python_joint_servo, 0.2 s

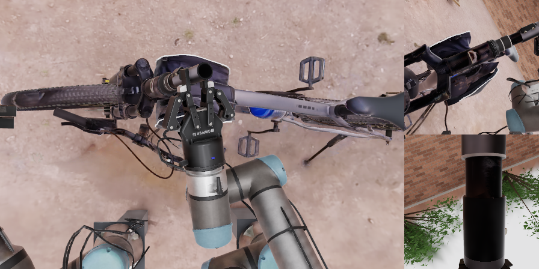R joints 109 -100 132 -227 -101 17, 435 2 1002, 96 12 27, -21 92 33, 29. L joints 121 -80 76 -32 -142 269, 376 368 886, -2 -93 -36, -48 -31 82, 54. Camera 299 21 1610, 5 -5 -100, -1 -100 5
right.servo_j([1.897, -1.742, 2.295, -3.967, -1.761, 0.300])
right.gripper.move(0.029)
left.servo_j([2.116, -1.392, 1.327, -0.567, -2.472, 4.689])
left.gripper.move(0.054)

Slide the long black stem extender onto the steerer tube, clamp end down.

right.servo_j([1.909, -1.711, 2.307, -4.008, -1.771, 0.298])
right.gripper.move(0.000)
